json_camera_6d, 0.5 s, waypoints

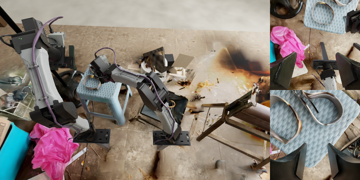R -181 -77 906, -28 -16 95, 90 -38 20, 46. L -336 -108 677, 1 1 100, 100 0 -1, 87. Camera 844, -1 -48 -88
{"right": {"position": [-0.181, -0.077, 0.906], "rotation": [-0.331, -0.909, -0.255, 0.902, -0.384, 0.196], "gripper": 0.046}, "left": {"position": [-0.336, -0.108, 0.677], "rotation": [0.003, -1.000, 0.014, 1.000, 0.003, -0.008], "gripper": 0.087}}

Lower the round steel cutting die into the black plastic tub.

{"right": {"position": [-0.242, -0.080, 0.934], "rotation": [-0.333, -0.886, -0.323, 0.885, -0.412, 0.219], "gripper": 0.046}, "left": {"position": [-0.336, -0.108, 0.677], "rotation": [0.003, -1.000, 0.014, 1.000, 0.003, -0.008], "gripper": 0.087}}
